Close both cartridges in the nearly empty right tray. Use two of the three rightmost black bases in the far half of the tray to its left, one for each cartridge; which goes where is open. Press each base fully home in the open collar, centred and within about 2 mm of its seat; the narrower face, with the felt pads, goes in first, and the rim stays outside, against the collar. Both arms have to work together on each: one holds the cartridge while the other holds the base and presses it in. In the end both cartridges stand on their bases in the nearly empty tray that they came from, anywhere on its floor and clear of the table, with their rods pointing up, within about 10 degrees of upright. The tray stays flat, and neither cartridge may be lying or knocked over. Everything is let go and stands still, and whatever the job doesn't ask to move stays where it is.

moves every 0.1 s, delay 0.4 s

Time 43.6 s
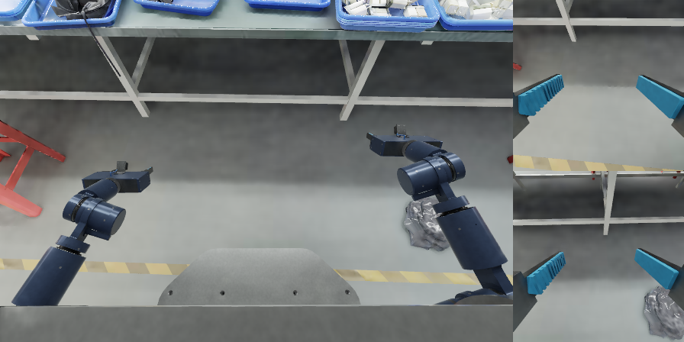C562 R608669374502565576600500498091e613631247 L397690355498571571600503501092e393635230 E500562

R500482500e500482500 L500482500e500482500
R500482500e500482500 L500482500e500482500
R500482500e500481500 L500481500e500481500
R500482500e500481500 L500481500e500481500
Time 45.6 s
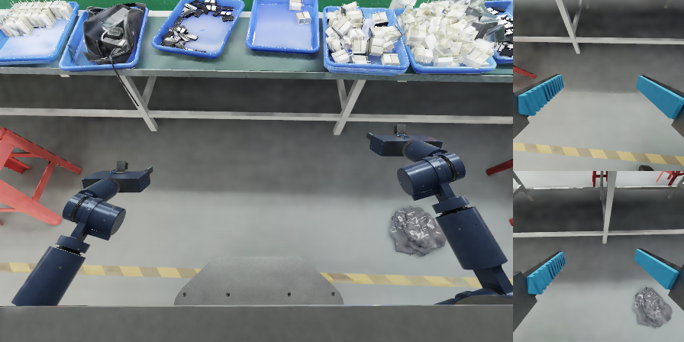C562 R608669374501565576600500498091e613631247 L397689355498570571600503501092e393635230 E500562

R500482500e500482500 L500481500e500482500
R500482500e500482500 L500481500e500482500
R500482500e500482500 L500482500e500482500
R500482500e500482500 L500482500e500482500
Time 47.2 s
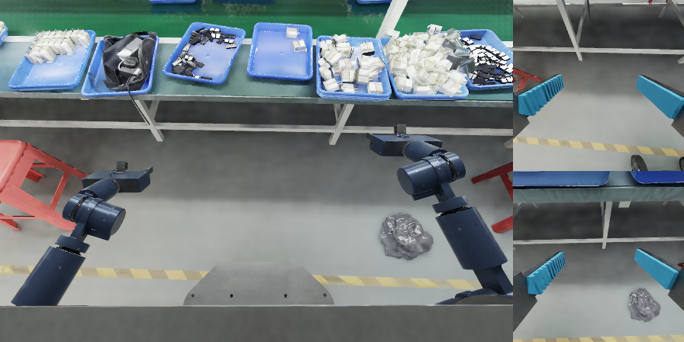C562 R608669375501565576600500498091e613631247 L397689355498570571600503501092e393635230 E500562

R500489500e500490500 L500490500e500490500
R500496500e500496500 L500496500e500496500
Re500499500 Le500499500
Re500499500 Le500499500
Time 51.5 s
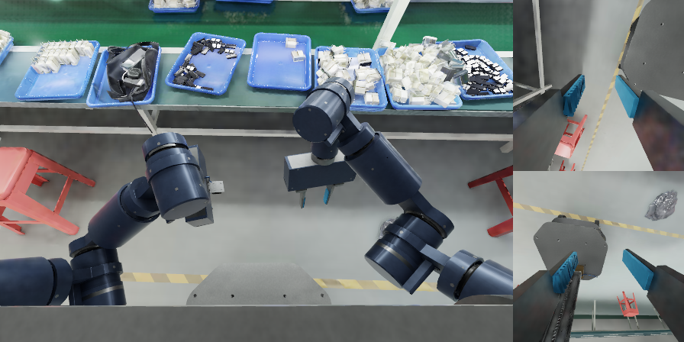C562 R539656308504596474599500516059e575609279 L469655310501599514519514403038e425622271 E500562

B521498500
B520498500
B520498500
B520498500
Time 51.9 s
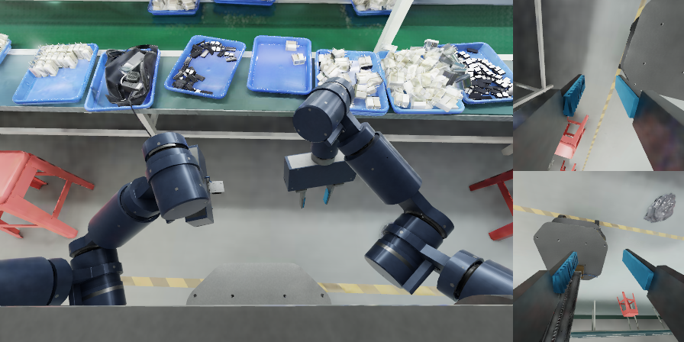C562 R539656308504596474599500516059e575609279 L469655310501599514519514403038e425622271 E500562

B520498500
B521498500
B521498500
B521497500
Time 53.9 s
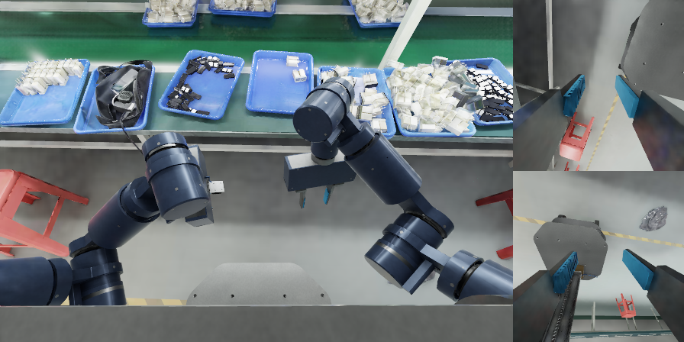C562 R539656308504596474599500516059e575609279 L469655310501599514519514403038e424622271 E500562

B520498500
B521498500
B521498500
B521498500
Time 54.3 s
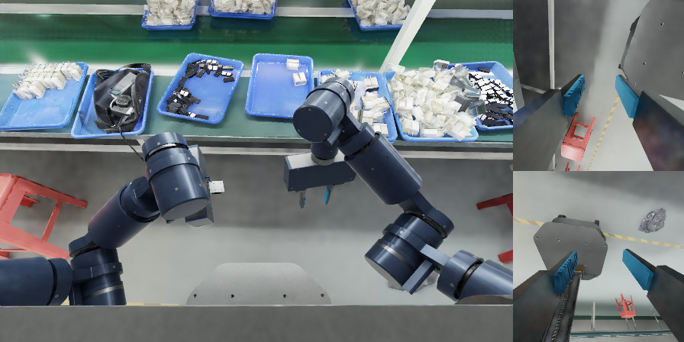C562 R539656308504596474599500516059e575609279 L469655310501599514519514403038e425622271 E500562

B521498500
B521497500
B520497500
B520497500
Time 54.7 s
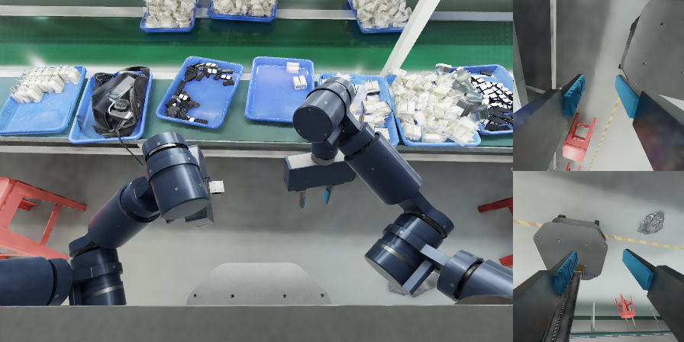C562 R539656308504596474599500516059e575609279 L469655310501599514519514403038e425622271 E500562

B520498500
B521498500
B521498500
B521498500
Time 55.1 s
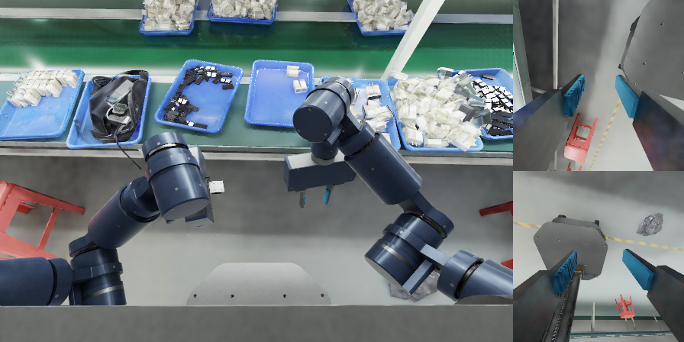C562 R539656308504596474599500516059e575609279 L469655310501599514519514403038e424622271 E500562

B521498500
B521498500
B520498500
B520497500
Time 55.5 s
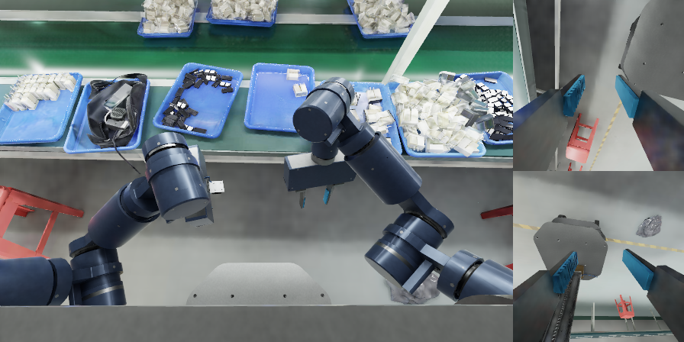C562 R539656308504596474599500516059e575609279 L469655310501599514519514403038e425622271 E500562

B520497500
B520497500
B521498500
B521498500
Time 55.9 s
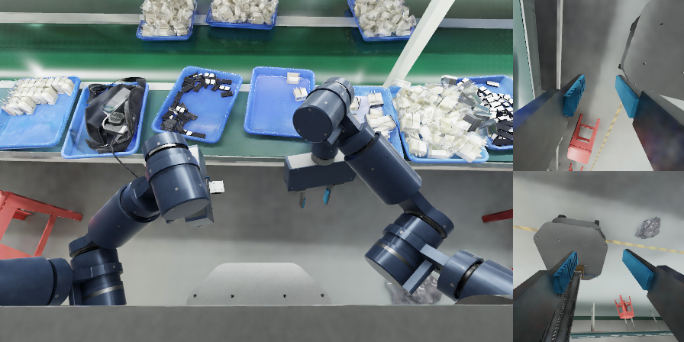C562 R539656308504596474599500516059e575609279 L469655310501599514519514403038e425622271 E500562

B521498500
B521498500
B521498500
B521498500
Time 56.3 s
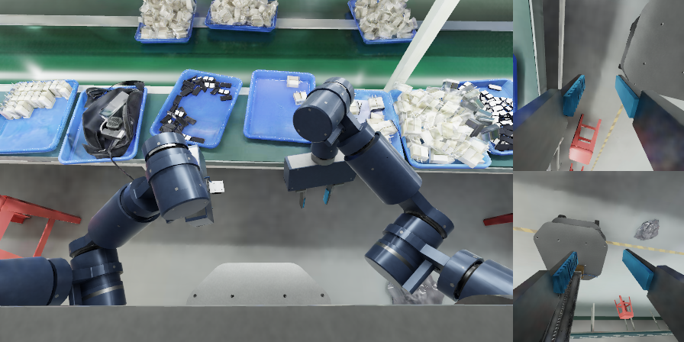C562 R539656308504596474599500516059e575609279 L469655310501599514519514403038e425622271 E500562

B520498500
B520498500
B520497500
B520497500
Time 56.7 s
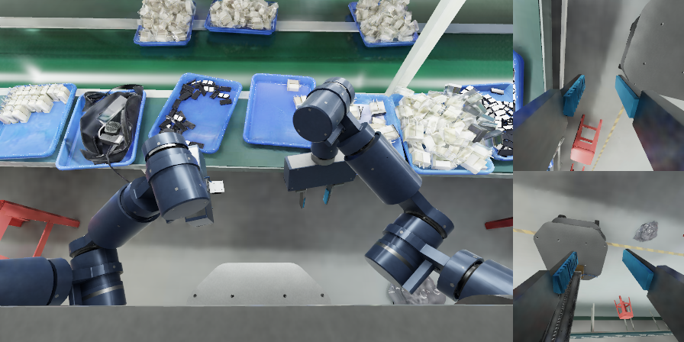C562 R539656308504596474599500516059e575609279 L469655310501599514519514403038e425622271 E500562

B521497500
B521498500
B521498500
B521498500
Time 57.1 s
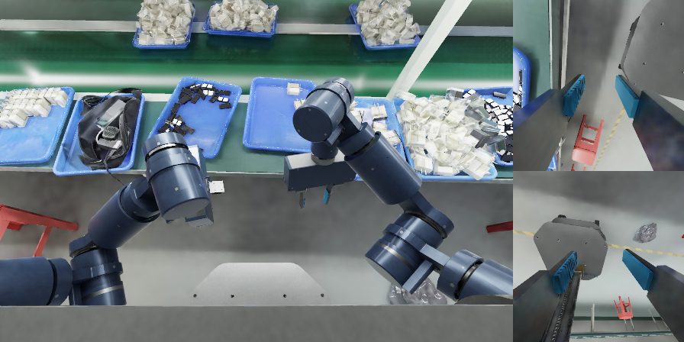C562 R539656308504596474599500516059e575609279 L469655310501599514519514403038e424622271 E500562

B521498500
B521498500
B520498500
B520498500
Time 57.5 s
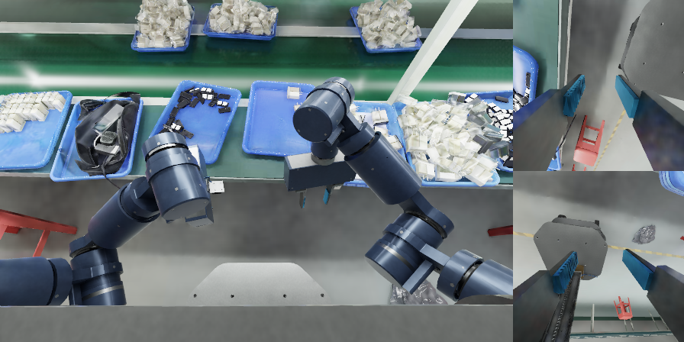C562 R539656308504596474599500516059e575609279 L469655310501599514519514403038e425622271 E500562

B520498500
B520497500
B521497500
B521497500
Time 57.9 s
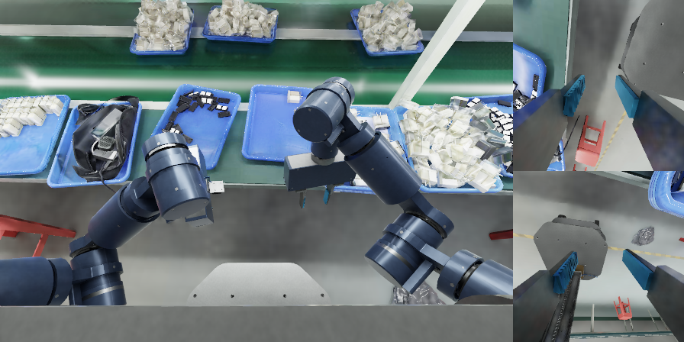C562 R539656308504596474599500516059e575609279 L469655310501599514519514403038e425622271 E500562

B521498500
B521498500
B521498500
B521498500
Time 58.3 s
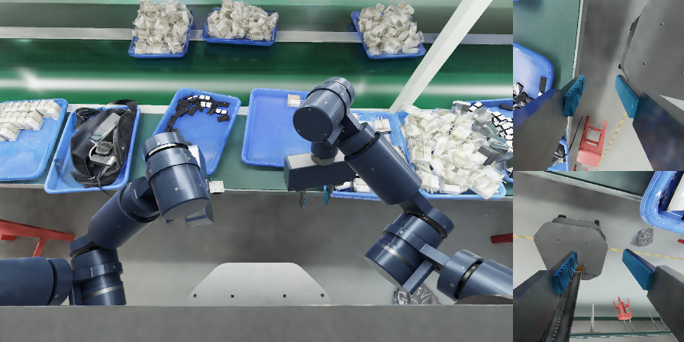C562 R539656308504596474599500516059e575609279 L469655310501599514519514403038e424622271 E500562

B520498500
B520498500
B520498500
B520498500
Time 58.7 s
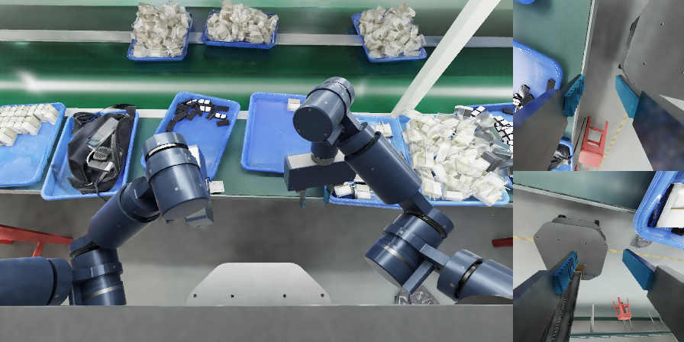C562 R539656308504596474599500516059e575609279 L469655310501599514519514403038e425622271 E500562

B521497500
B521497500
B521497500
B521498500
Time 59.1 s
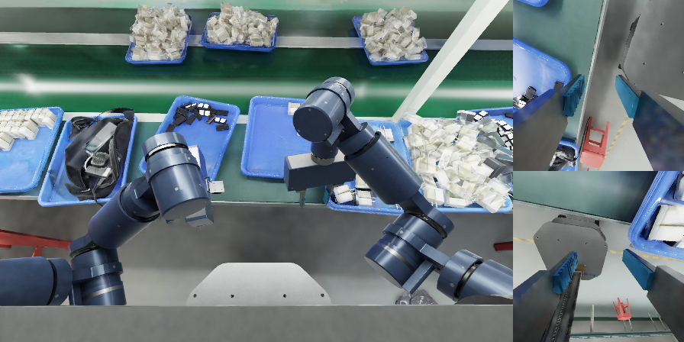C562 R539656308504596474599500516059e575609279 L469655310501599514519514403038e425622271 E500562

B521498500
B521498500
B520498500
B520498500
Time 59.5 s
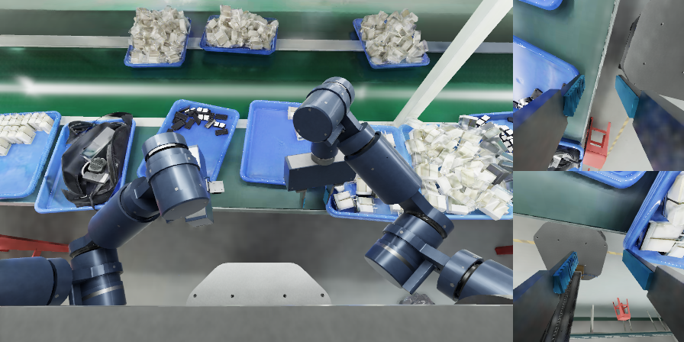C562 R539656308504596474599500516059e575609279 L469655310501599514519514403038e424622271 E500562

B520498500
B520498500
B521498500
B521497500
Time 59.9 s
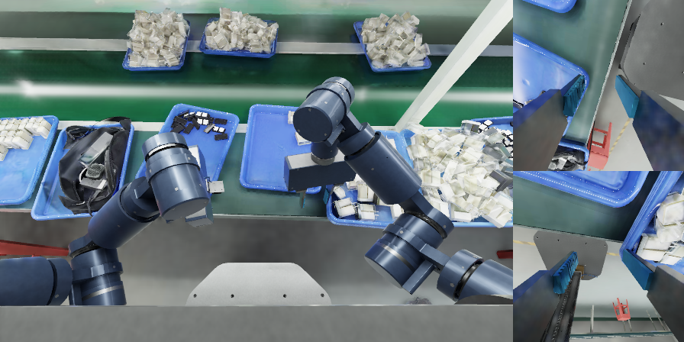C562 R539656308504596474599500516059e575609279 L469655310501599514519514403038e425622271 E500562

B521497500
B521497500
B521498500
B521498500
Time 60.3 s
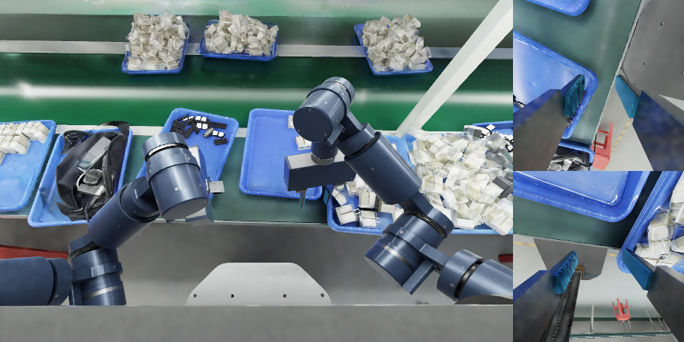C562 R539656308504596474599500516059e575609279 L469655310501599514519514403038e425622271 E500562

B520498500
B520498500
B520498500
B520498500
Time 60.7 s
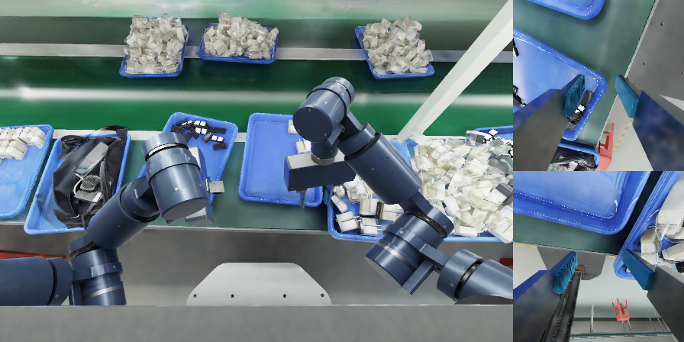C562 R539656308504596474599500516059e575609279 L469655310501599514519514403038e425622271 E500562

B521498500
B521498500
B521497500
B521497500
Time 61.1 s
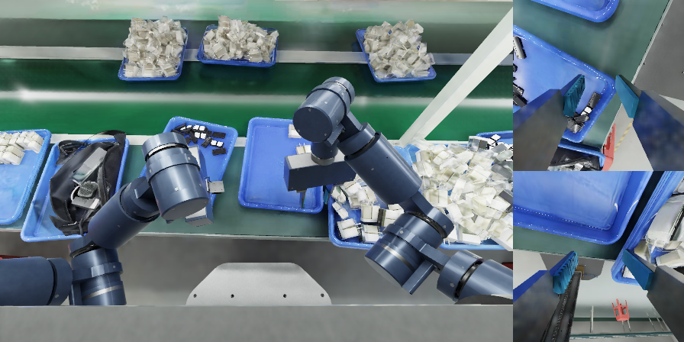C562 R539656308504596474599500516059e575609279 L469655310501599514519514403038e425622271 E500562

B521497500
B521498500
B520498500
B520498500
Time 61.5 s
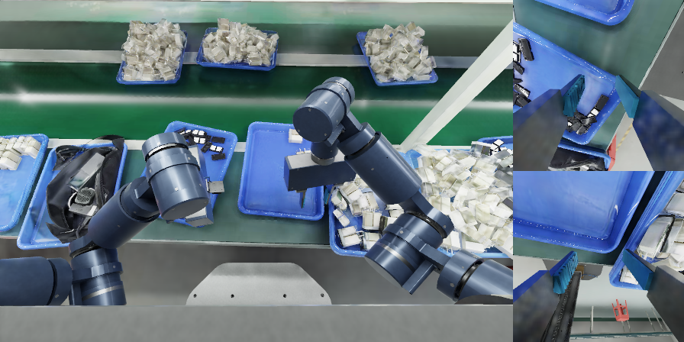C562 R539656308504596474599500516059e575609279 L469655310501599514519514403038e424622271 E500562

B520498500
B520498500
B521498500
B521498500
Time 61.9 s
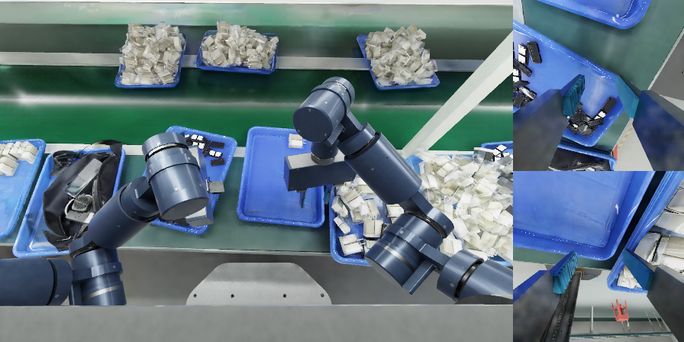C562 R539656308504596474599500516059e575609279 L469655310501599514519514403038e425622271 E500562

B521498500
B521497500
B521497500
B521497500
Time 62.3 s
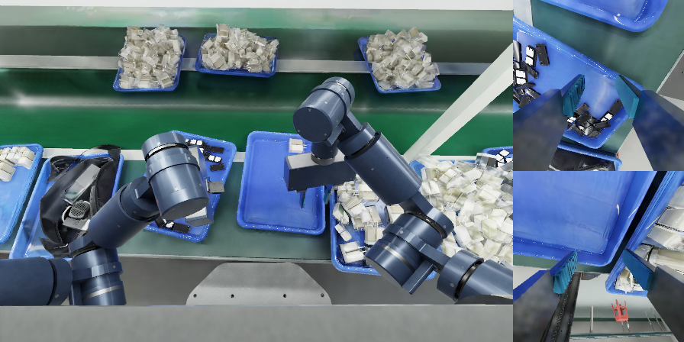C562 R539656308504596474599500516059e575609279 L469655310501599514519514403038e425622271 E500562

B520498500
B520498500
B520498500
B520498500
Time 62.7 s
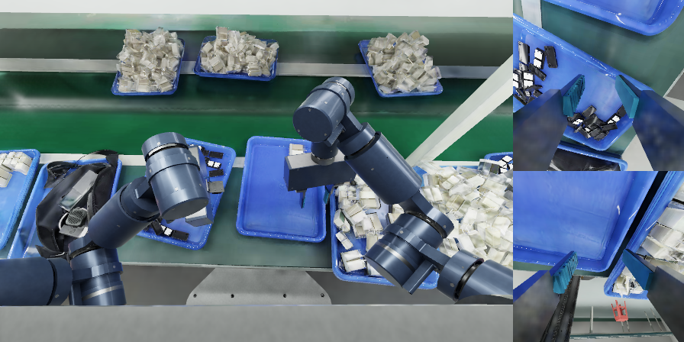C562 R539656308504596474599500516059e575609279 L469655310501599514519514403038e424622271 E500562

B521498500
B521498500
B521498500
B521498500
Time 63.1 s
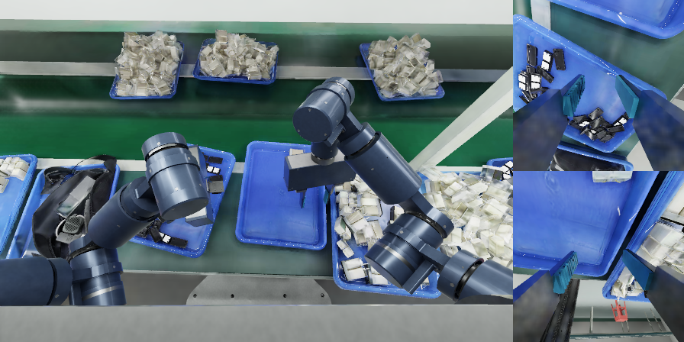C562 R539656308504596474599500516059e575609279 L469655310501599514519514403038e425622271 E500562

B521497500
B521497500
B520497500
B520498500
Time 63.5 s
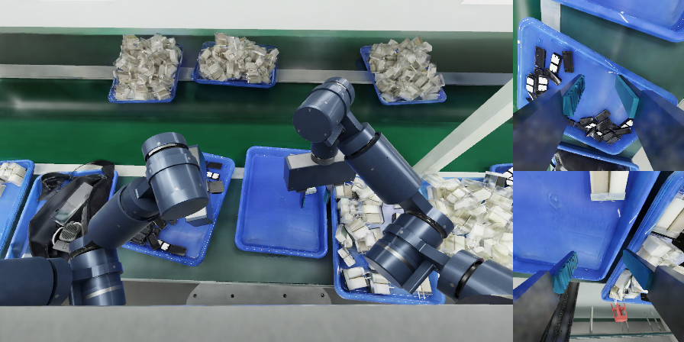C562 R539656308504596474599500516059e575609279 L469655310501599514519514403038e425622271 E500562

B520498500
B520498500
B521498500
B521498500
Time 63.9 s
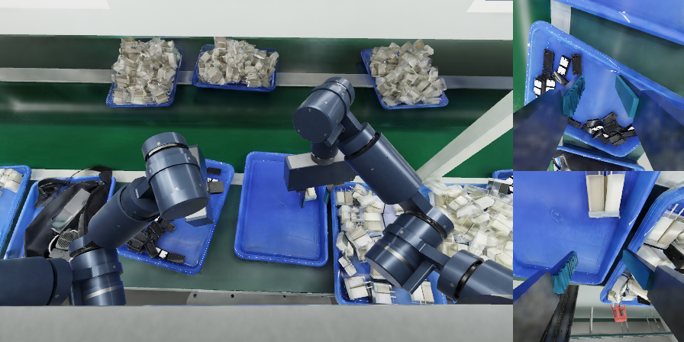C562 R539656308504596474599500516059e575609279 L469655310501599514519514403038e424622271 E500562

B521498500
B521498500
B521498500
B521497500
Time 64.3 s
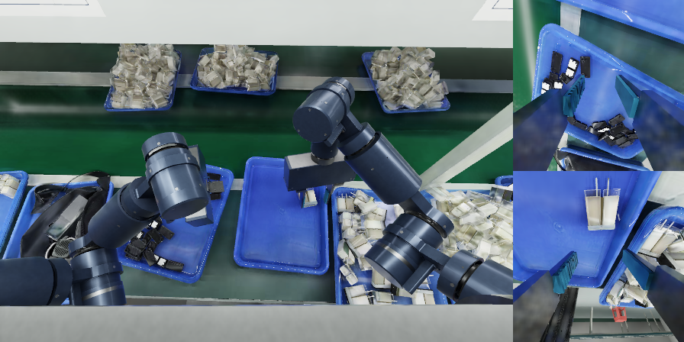C562 R539656308504596474599500516059e575609279 L469655310501599514519514403038e425622271 E500562

B520497500
B520497500
B520498500
B520498500
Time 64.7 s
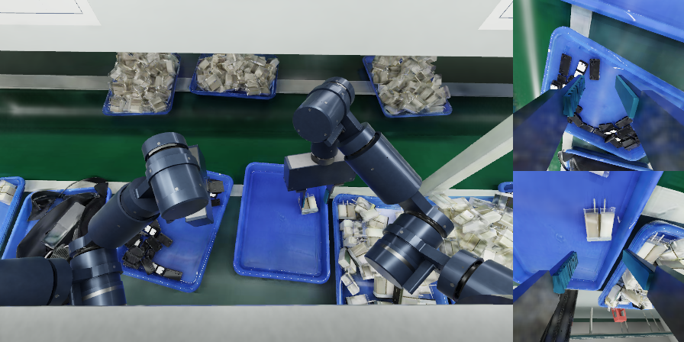C562 R539656308504596474599500516059e575609279 L469655310501599514519514403038e425622271 E500562

B516498500
B511498500
B506498500
hold
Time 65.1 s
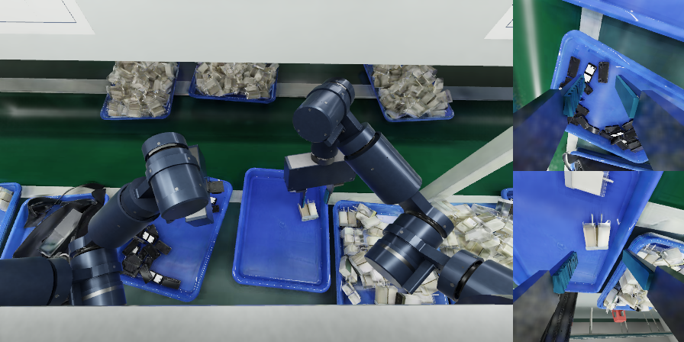C562 R539656308504596474599500516059e575609279 L469655310501599514519514403038e425622271 E500562

hold
hold
hold
R498505497494500499500 L500500502500495499520
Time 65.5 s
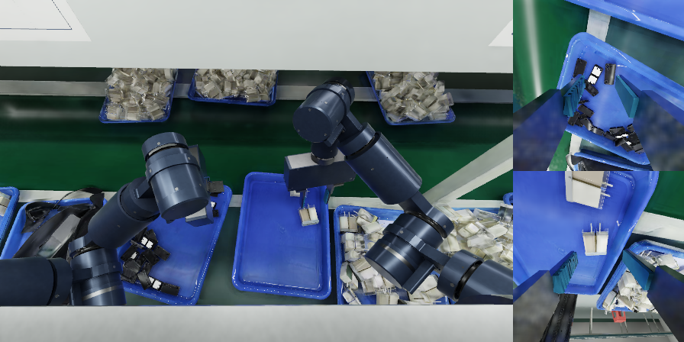C562 R539656308504596474599500516059e575609279 L469655310501599514519514403038e425622271 E500562

R497511493488500498500 L500500503499491499520
R497515494489500498500 L499501507498482498506
R497519495491500498500e501487512 L498502510497474497500
R498515497495500499500e505491509 L498501513496468496500
R501509500 L498501514496465496500
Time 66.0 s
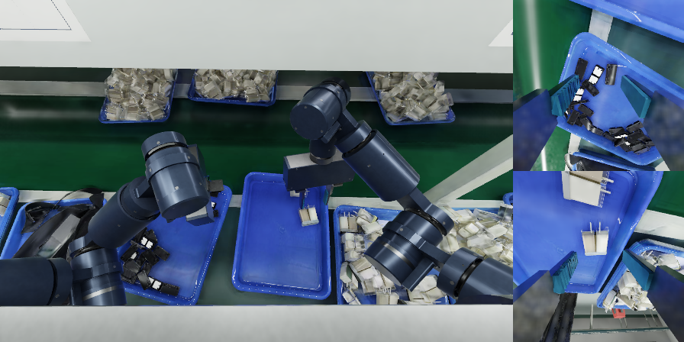C562 R539658308505595468599500516059e574607281 L469654311500599514523514404055e425622271 E500562

R500504500 L498502514496464497500
L497502514496464498500e506490509
L498501515496463499500e503489513
Re507497505 L497501516496463499500
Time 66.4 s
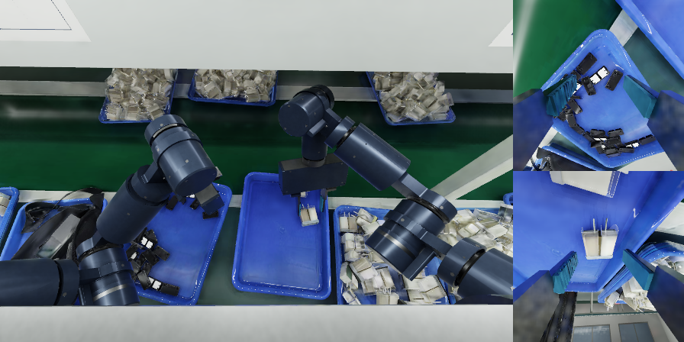C562 R538664306507591458599500516059e574603284 L468655315500600509561507421058e430620270 E500562

Re508496506 L499504510497476499500
L500507505499490499500
L500504502500496500500e490501506
Le490500507
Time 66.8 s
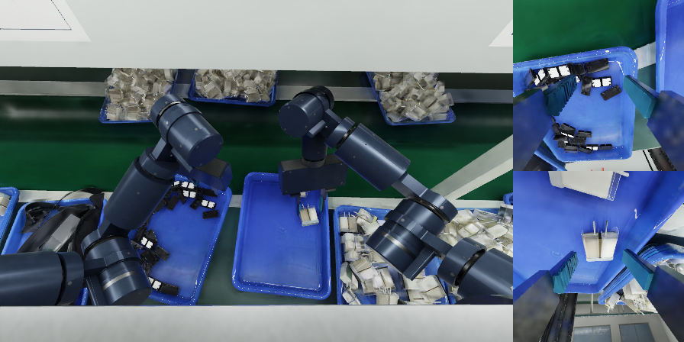C562 R538665306507591458599500516059e574603284 L467657322500600503594501466058e434617272 E500562

hold
hold
hold
hold
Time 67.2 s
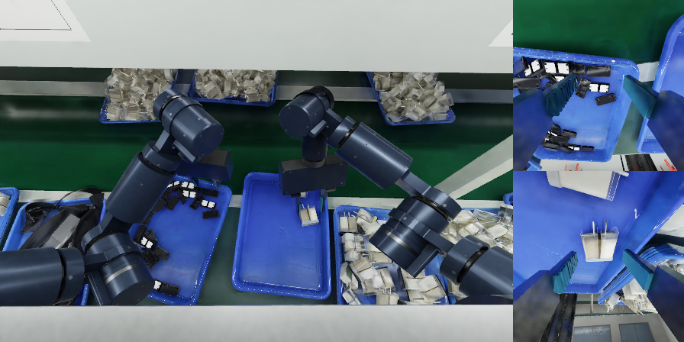C562 R538665306507591458599500516059e576603285 L467659324500600500598500483058e434616273 E500562

hold
L500496500499500498493
L500491500498499497493
L499492502492490483500
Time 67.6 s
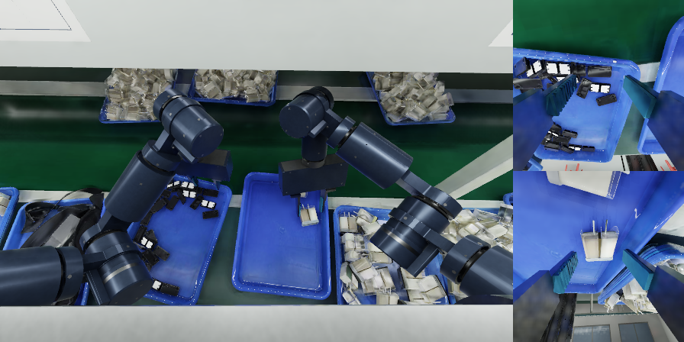C562 R538665305507590458599500516059e576602285 L467659324500600501598500482058e434616274 E500562

L498495503485483470500e473505506
L497498504480481467500e466504509
L496500505478482467500
L498507504485487477500
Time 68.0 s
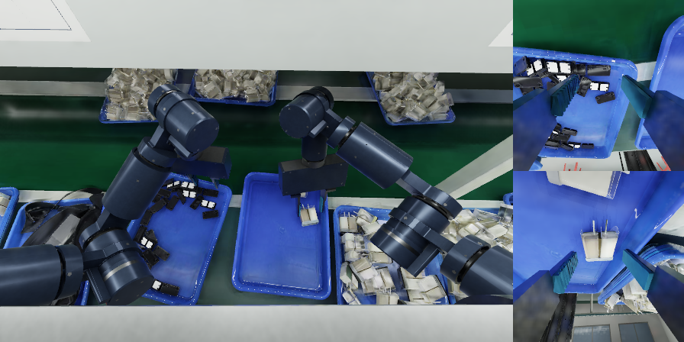C562 R538665305507590458599500516059e576602286 L467657324507600497599493486053e432615275 E500562

L498514503491493487500
L501516501496497494500e486503500
L502514501e489504498
L502511499
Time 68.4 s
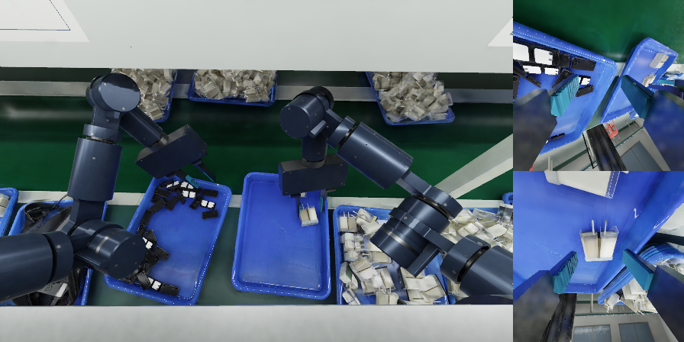C562 R538665305507590458599500516059e576602286 L466657325552582479585451518053e422617277 E500562

L502508499
L502504499
L501500500
hold
